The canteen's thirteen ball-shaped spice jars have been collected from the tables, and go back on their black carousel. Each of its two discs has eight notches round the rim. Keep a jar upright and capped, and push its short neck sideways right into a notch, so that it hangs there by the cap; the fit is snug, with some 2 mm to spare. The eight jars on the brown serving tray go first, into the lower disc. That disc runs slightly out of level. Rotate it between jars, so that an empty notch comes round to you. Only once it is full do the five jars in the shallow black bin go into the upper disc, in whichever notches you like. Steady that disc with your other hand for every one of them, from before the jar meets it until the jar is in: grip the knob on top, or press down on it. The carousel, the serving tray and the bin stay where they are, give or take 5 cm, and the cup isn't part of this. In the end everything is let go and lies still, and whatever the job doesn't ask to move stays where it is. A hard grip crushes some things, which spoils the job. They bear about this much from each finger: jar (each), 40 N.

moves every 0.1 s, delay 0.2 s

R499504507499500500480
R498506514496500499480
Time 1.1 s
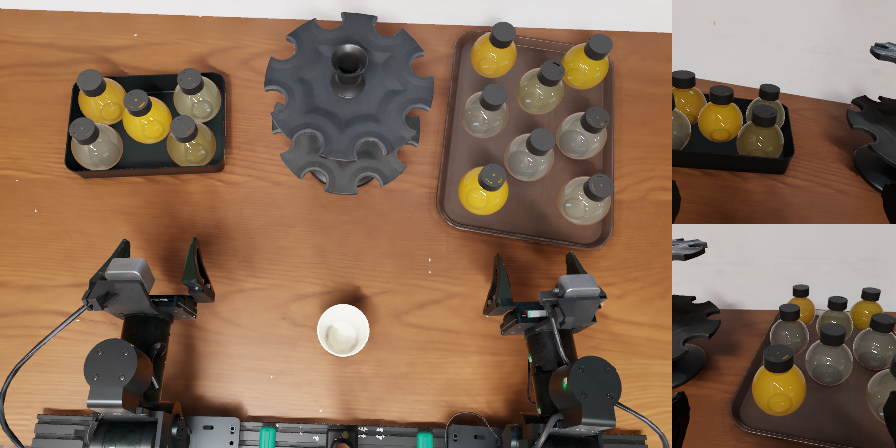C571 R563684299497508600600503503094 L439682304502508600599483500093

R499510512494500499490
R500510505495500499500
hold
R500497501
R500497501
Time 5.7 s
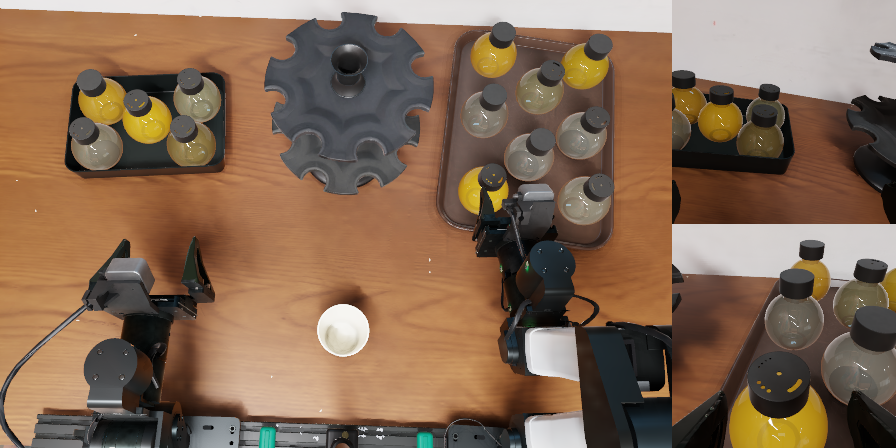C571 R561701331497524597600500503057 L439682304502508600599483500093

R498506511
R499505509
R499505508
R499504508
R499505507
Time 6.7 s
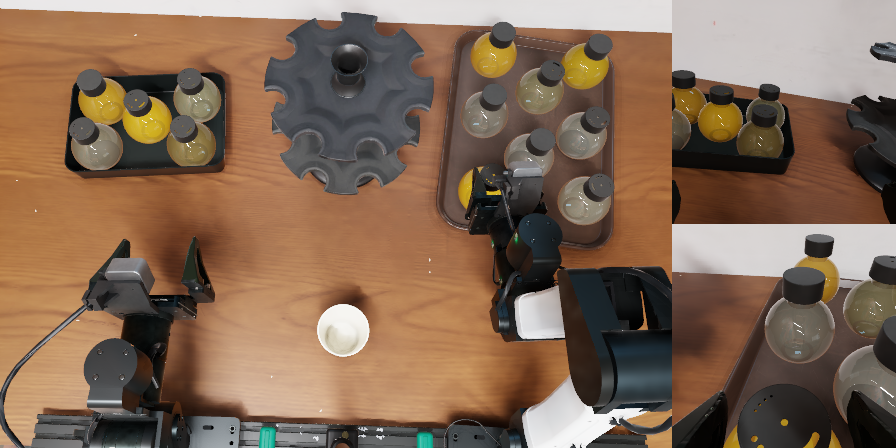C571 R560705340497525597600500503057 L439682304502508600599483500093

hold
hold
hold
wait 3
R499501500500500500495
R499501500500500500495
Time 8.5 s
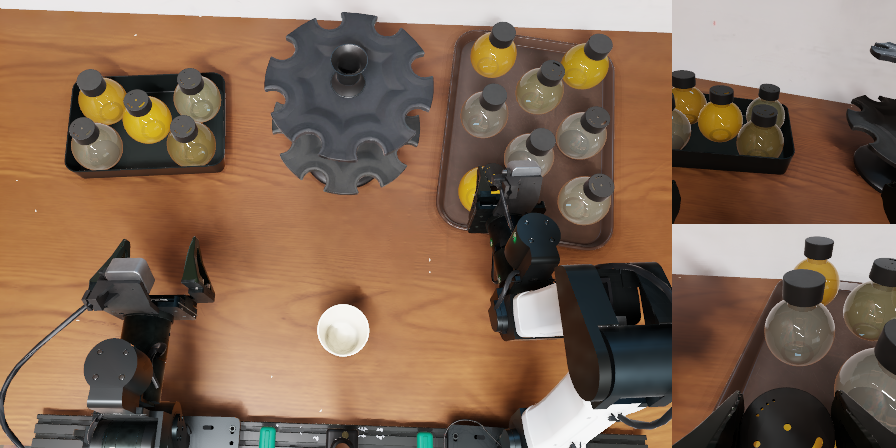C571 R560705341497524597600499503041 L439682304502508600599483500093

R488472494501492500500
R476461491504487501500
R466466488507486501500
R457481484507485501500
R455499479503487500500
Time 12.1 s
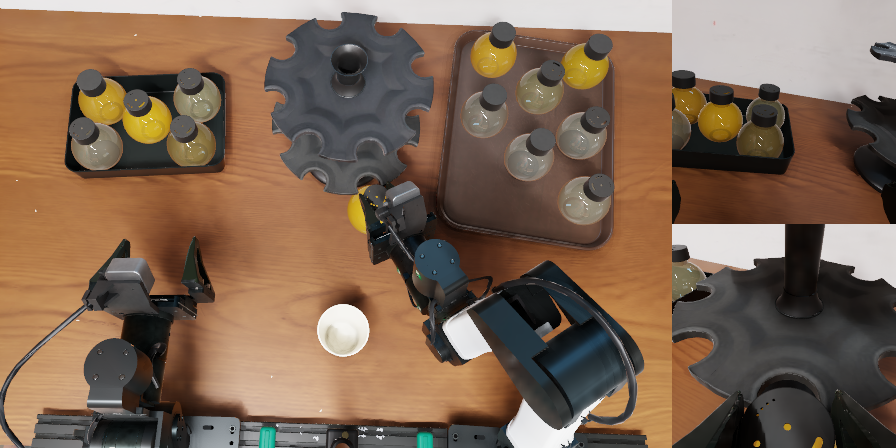C571 R513703330459518589591500542041 L439682304502508600599483500093

R497499509501500501500
R498498510
R498499509
R498499507501499500500
R499500507
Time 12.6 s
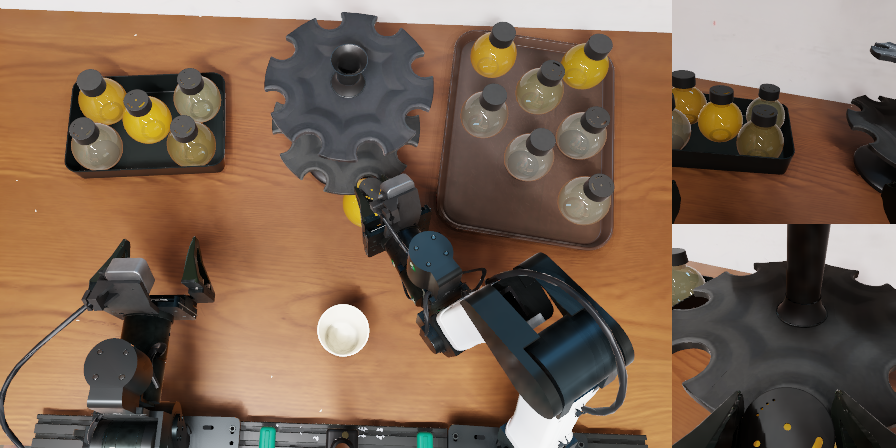C571 R511703333459518589591500542041 L439682304502508600599483500093

R499501508501499500500
R500501508
R501500505
R502500503
R502500502
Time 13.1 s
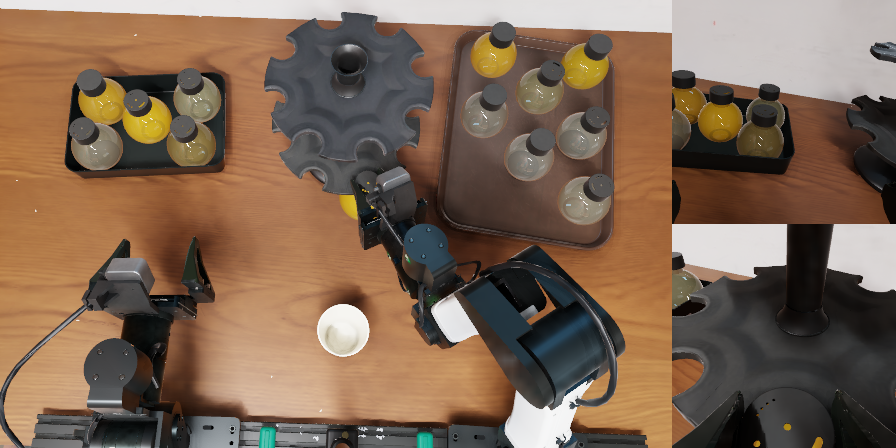C571 R509703336459517590591500541041 L439682304502508600599483500093

R502500502
R502500501
R502500501
hold
hold
hold
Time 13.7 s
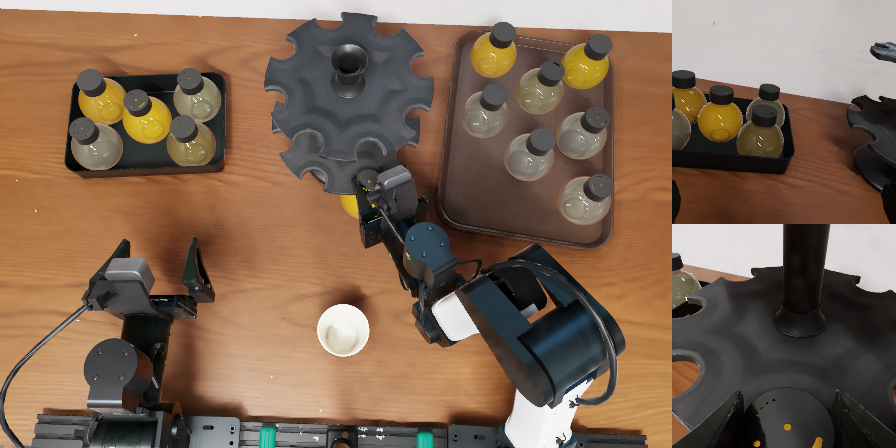C571 R510703336459517590591500541041 L439682304502508600599483500093

hold
hold
R506501502501495500519
R512501505502490500519
R519501508502483499511
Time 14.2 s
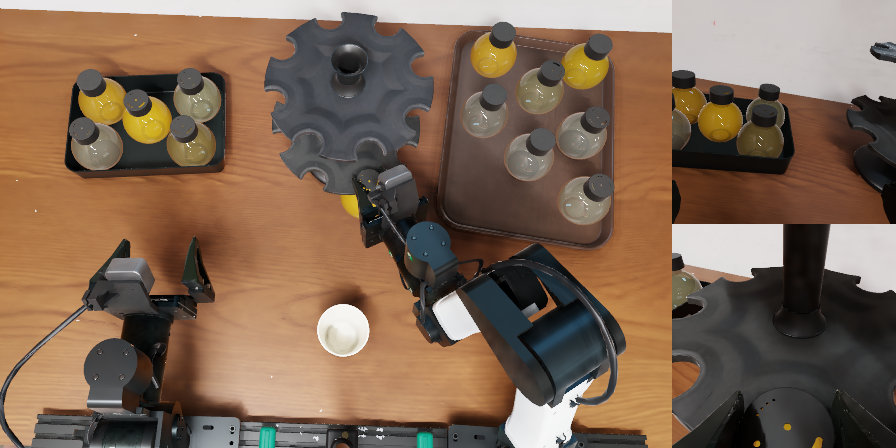C571 R510703337458516589591500542045 L439682304502508600599483500093

R520502508501477498500
R515500508502473499500
R508499508502470499500
R501499505502470500500
R500497505503471500500
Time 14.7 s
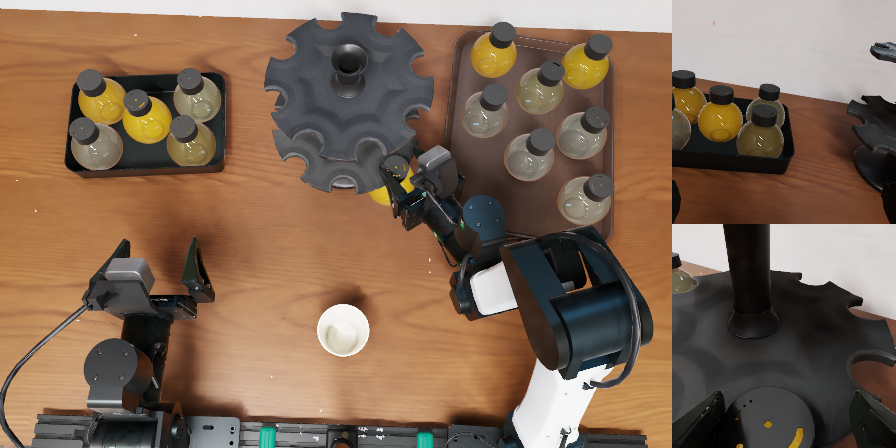C571 R523703344444514582583499556060 L439682304502508600599483500093

R499497504503473500500
R499498505502476500500
R499498504502479500500
R499498504502481500500
R499498504503483500500
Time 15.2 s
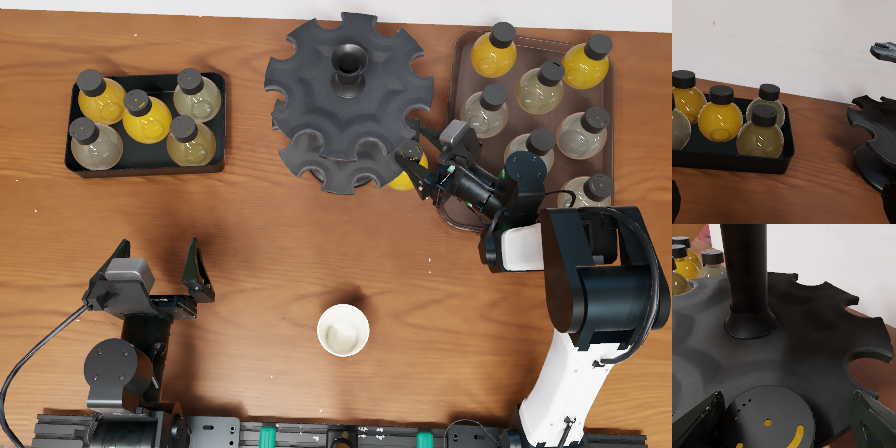C571 R527703350425513564565499576060 L439682304502508600599483500093

R499497504503485500500
R499498502502488500500
R499498502502490500500
R499499501501493500500
R499500501500495500500
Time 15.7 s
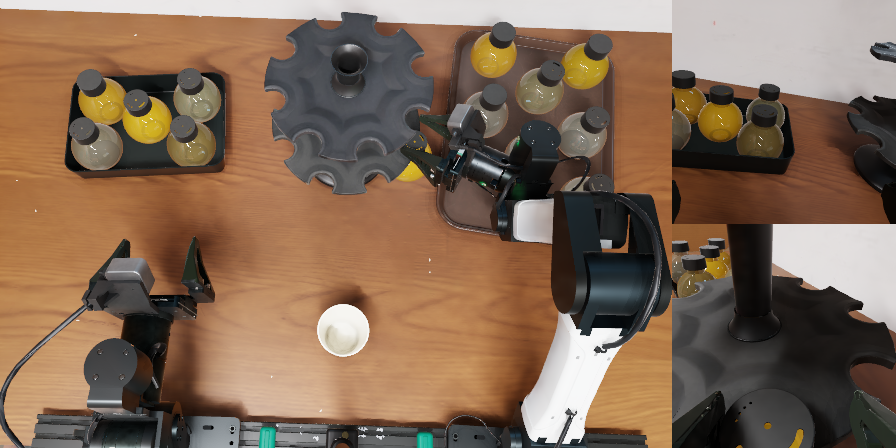C571 R528702354413512548548497587060 L439682304502508600599483500093

R500500496500499501500
R502500493500504501500
R510500489498507500500
R517502487494510500500
R529491487496515500500
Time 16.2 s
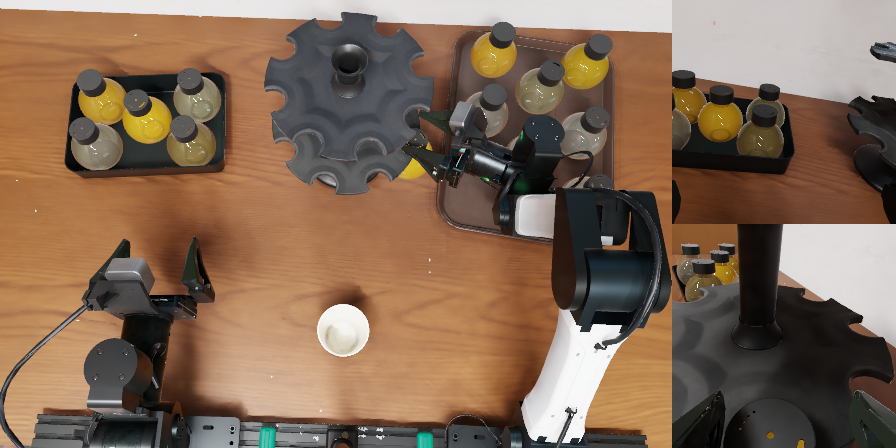C571 R528701354412510546545493589060 L439682304502508600599483500093

R536482486498518499500
R535481487498517499500
R536485487498518499500
R538489486497518499500
R539491484497519500500
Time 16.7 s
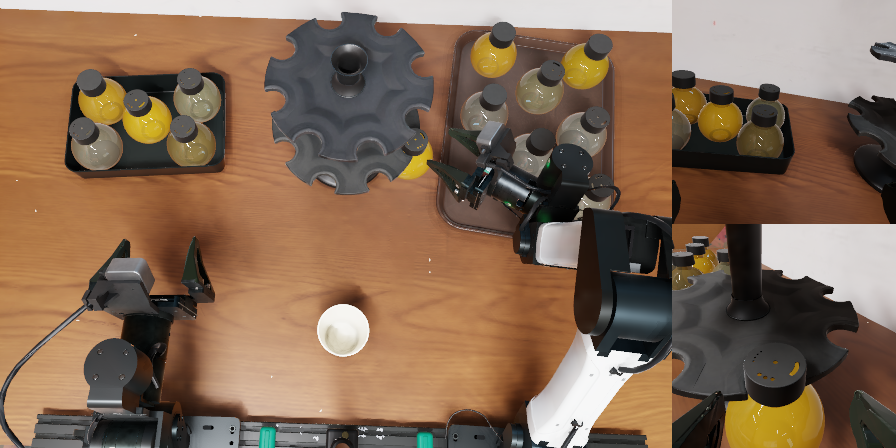C571 R540700347420513559559497581060 L439682304502508600599483500093

R541490485498519500500
R541492485497520500500
R541493485497519500500
R541494485497519500500
R542497484496519500500
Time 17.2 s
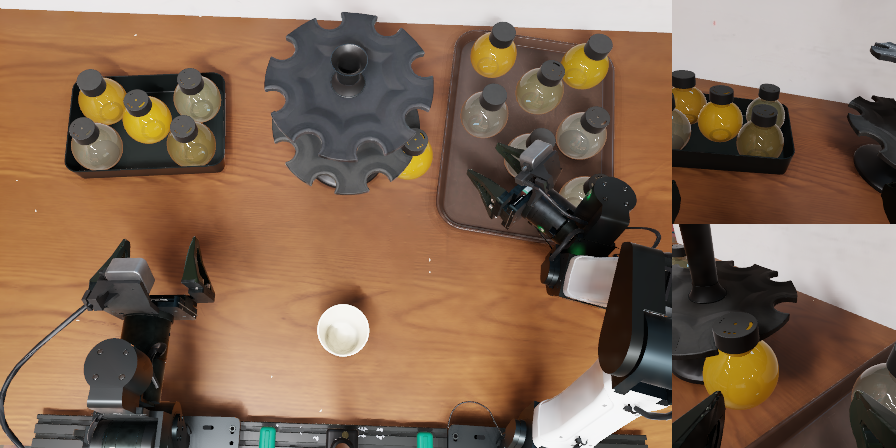C571 R554698341434515574574497567060 L439682304502508600599483500093

R540499484496519500500
R541499484496519500500
R541500483496519500500
R541500483496519501500
R540501483496519501500
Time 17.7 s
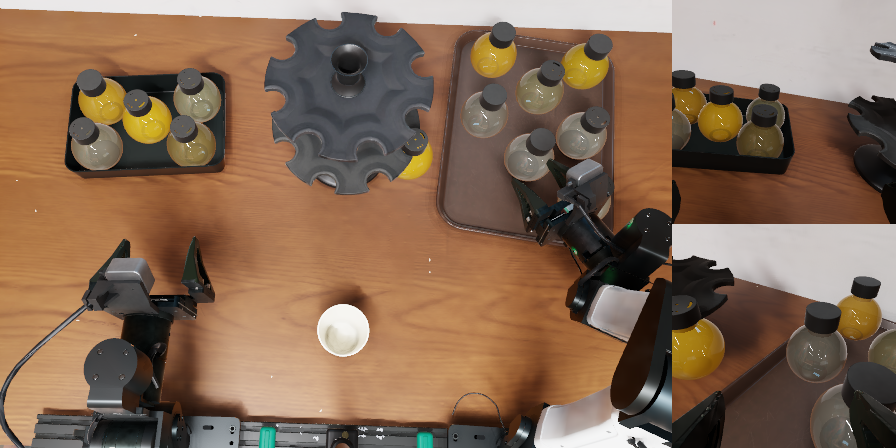C571 R573696335456518588589498545060 L439682304502508600599483500093

R540503483496519501500
R537503483496518501500
R525503487497513501500
R520505489497511501500
R518507489497510502500
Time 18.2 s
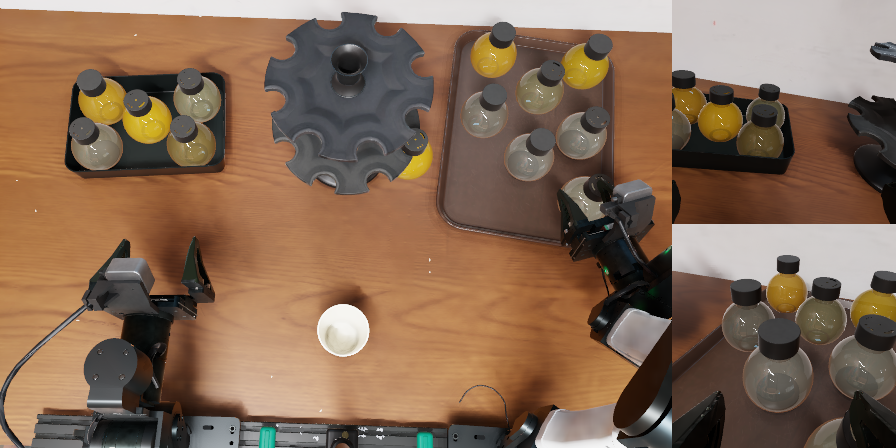C571 R590696329477521595597498524060 L439682304502508600599483500093

R517508489497510502500
R515508490497510502500
R512507491498508502500
R510507492498508502500
R509508492497507502500
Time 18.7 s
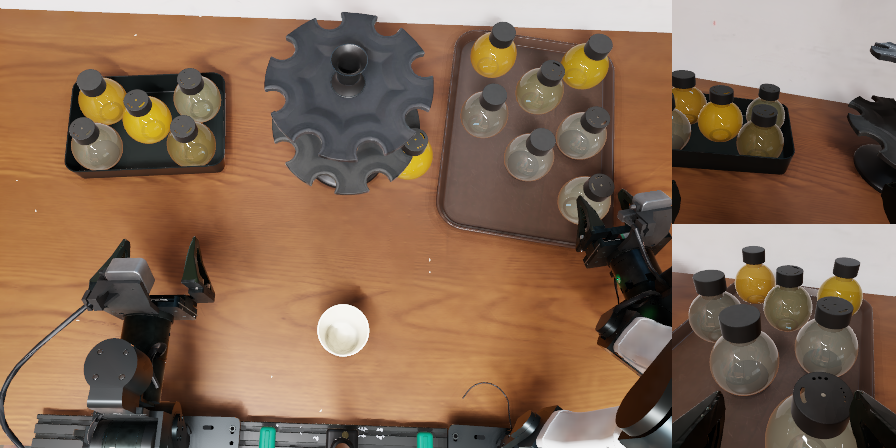C571 R597697326486522597599498514060 L439682304502508600599483500093

R508510492497507503500
R508510492497507503500
R507511493497506503500
R504510494497505503500
R502508495497504503500
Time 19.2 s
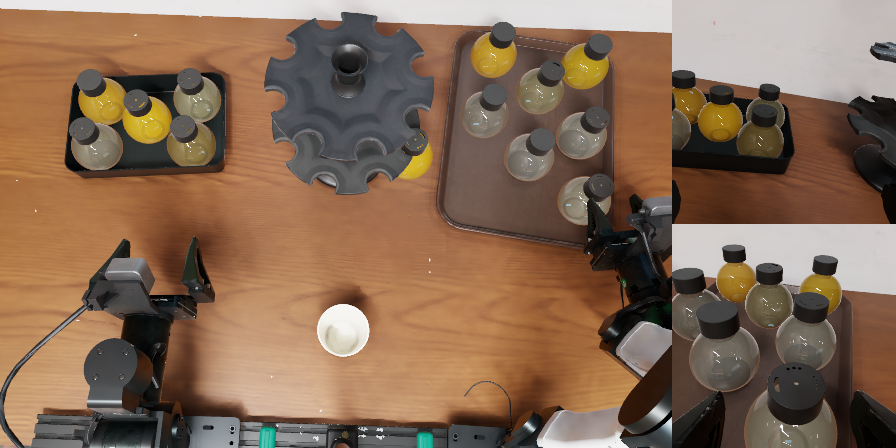C571 R600697325492522597600497509060 L439682304502508600599483500093

R500507495497503503500
R500506495498503503500
R500506495498503503500
R500506495498503503500
R500505496498502503500
R500502498
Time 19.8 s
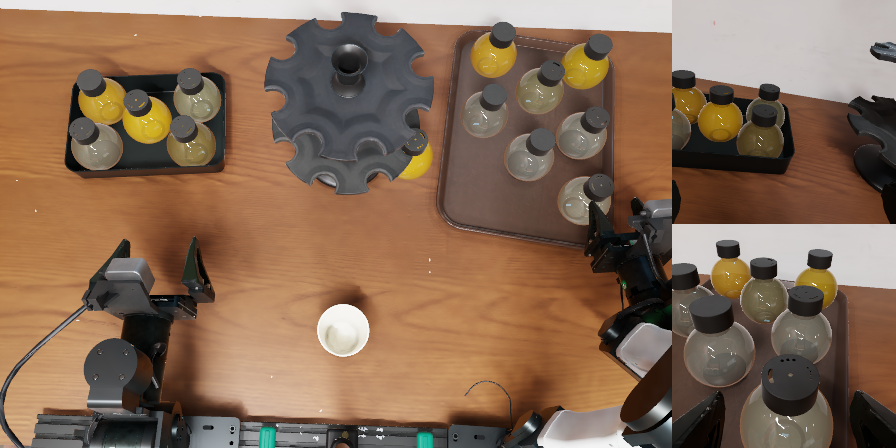C571 R601699324494523597600498507060 L439682304502508600599483500093

hold
hold
hold
hold
hold
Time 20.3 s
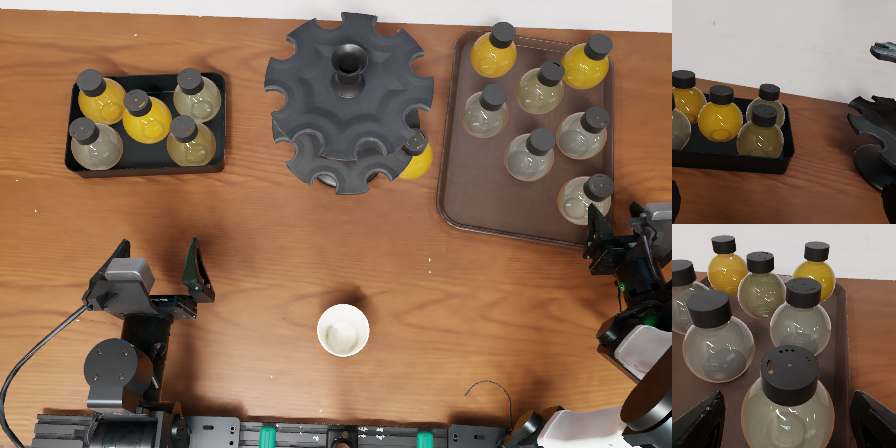C571 R601700323495524597600501505060 L439682304502508600599483500093

hold
hold
hold
hold
hold
hold
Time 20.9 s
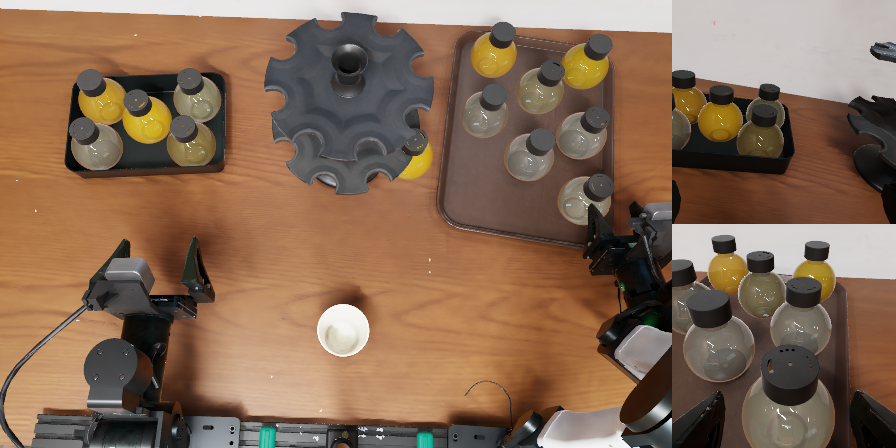C571 R601700323495524597600501505060 L439682304502508600599483500093

hold
R500503507
R500506513
R502509520
R502509525
R503506525501501499500
R503503521
R503503518
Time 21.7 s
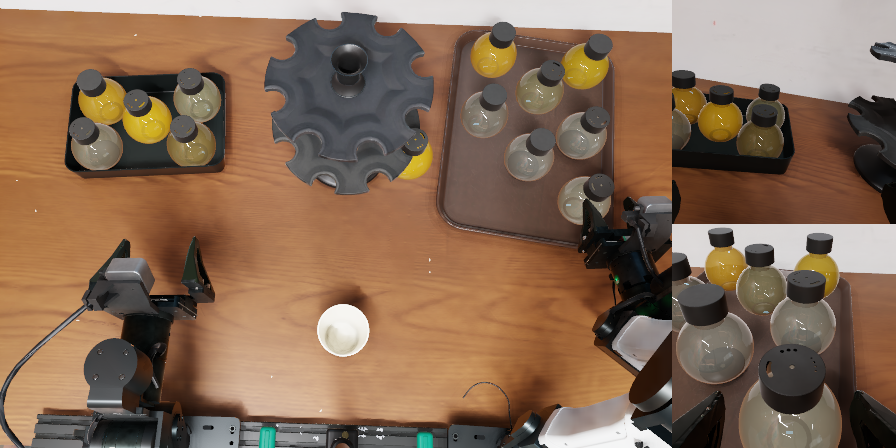C571 R601703327495525597600501505060 L439682304502508600599483500093

R504502517
R503502517
R502502517
R502502516
R502502516
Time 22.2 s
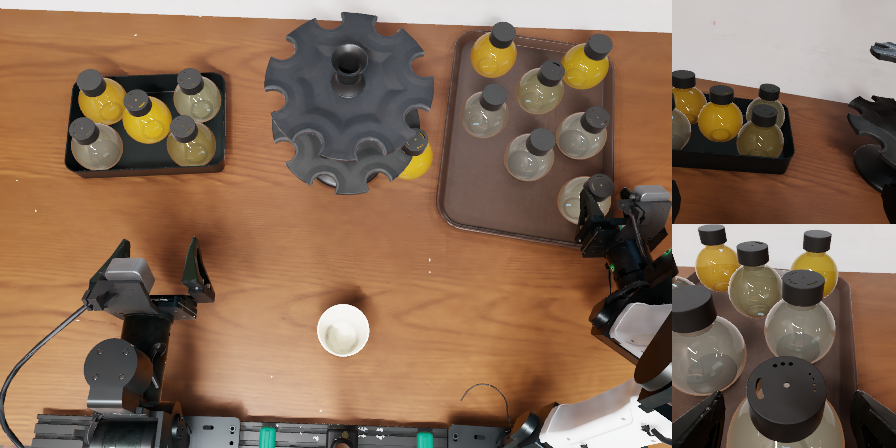C571 R602705331496526597600501504060 L439682304502508600599483500093

R501501513
R501500511
R501499509
R501499509
R501498509
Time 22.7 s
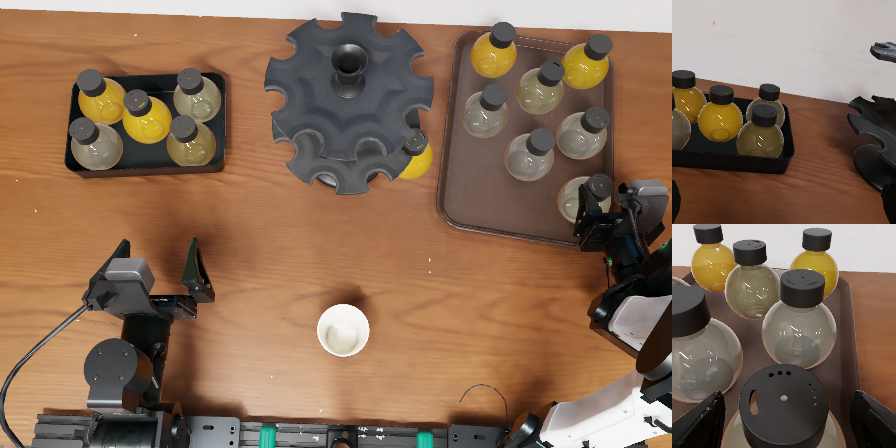C571 R602706334497526597600501503060 L439682304502508600599483500093

R501498509
R500499506
R500500503
hold
hold
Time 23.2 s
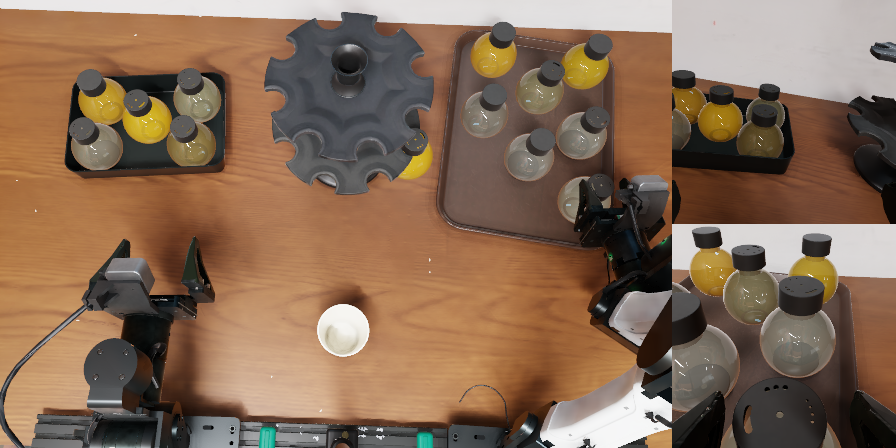C571 R602706335496525597600500504060 L439682304502508600599483500093

hold
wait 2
R500500500499500499495
R500500500499500499495
R500500500500500499490
R500499500500500499490
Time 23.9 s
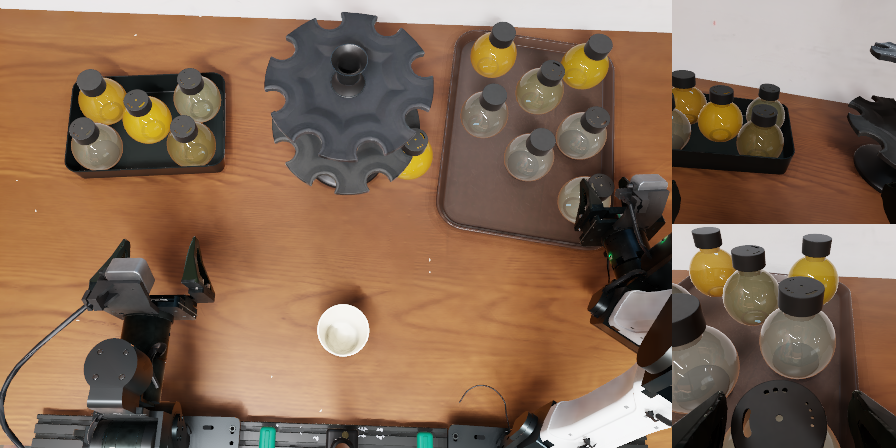C571 R602706336496524597600500504056 L439682304502508600599483500093

R499500500500500499490
R500500500500500499490
R500499499500500499490
R500499499500500500490
R500499499500500500495
